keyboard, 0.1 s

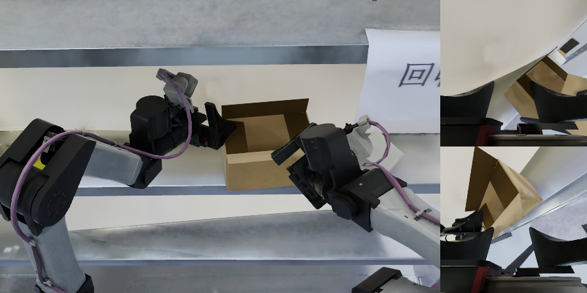R 129 712 523, -11 58 81, 63 67 -40, 87. L -23 718 660, 67 14 73, 73 -32 -60, 87. Camera 850, -2 77 63, 100 2 0

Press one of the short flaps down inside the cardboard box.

R> d3 f3 w2 i2 q1 l2
